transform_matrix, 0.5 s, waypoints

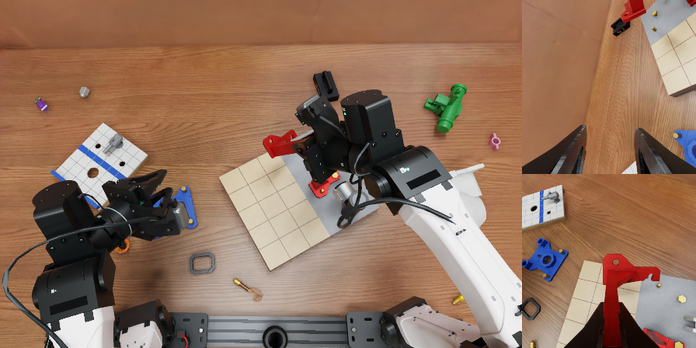R 319 -39 259, 44 57 -69, 67 -72 -16, 10. L 243 203 273, 75 -47 -47, -60 -18 -78, 36. Camera 25 33 888, 36 0 -93, 0 -100 0
right matrix: 0.596 0.670 0.443 0.319 0.392 -0.724 0.568 -0.039 0.701 -0.164 -0.694 0.259; gripper: 0.010
left matrix: -0.282 -0.603 0.746 0.243 -0.863 -0.180 -0.472 0.203 0.419 -0.777 -0.470 0.273; gripper: 0.036

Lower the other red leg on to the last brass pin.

right matrix: 0.584 0.751 0.308 0.365 0.625 -0.659 0.419 -0.057 0.517 -0.052 -0.854 0.230; gripper: 0.000
left matrix: -0.060 -0.590 0.805 0.265 -0.952 -0.209 -0.224 0.249 0.300 -0.780 -0.549 0.266; gripper: 0.037
